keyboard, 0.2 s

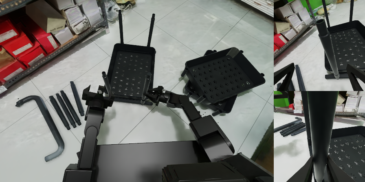R 87 749 352, -91 18 37, 37 0 93, 24. L -160 637 313, -4 34 94, 95 31 -7, 99. Camera 951, 4 90 43, 100 -4 0

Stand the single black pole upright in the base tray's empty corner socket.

R> f6 s1 k1 l1 x24 L> x1
